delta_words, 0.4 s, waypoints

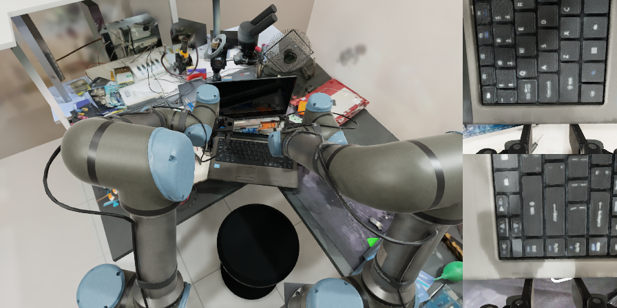R 289 933 616, 1 100 0, 12 0 99, 40. L -73 934 657, -1 100 0, -11 0 -99, 39. Camera 965, 1 83 56, 100 -2 0

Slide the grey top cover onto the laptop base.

R left 5 up 7 away 2 tipaway 0 open 1 L right 4 up 8 tipright 1 open 1
